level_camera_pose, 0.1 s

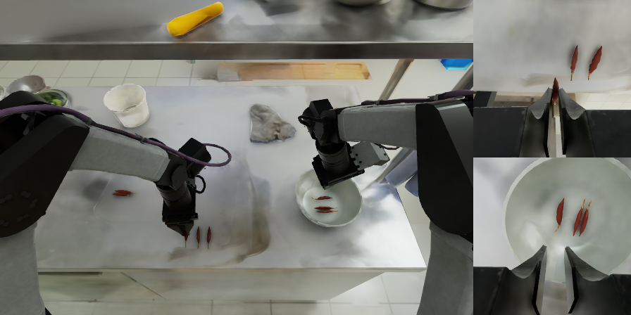R 230 599 346, 41 90 12, 19 4 -98, 20. L -134 644 236, 2 100 0, 100 -2 6, 8. Camera 700, -1 82 58, 100 1 0
R558650337541590512519504402020 L467661309502600500600498506008

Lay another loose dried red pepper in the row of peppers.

R563661335544590505509501400021 L468667311502600502600498500006
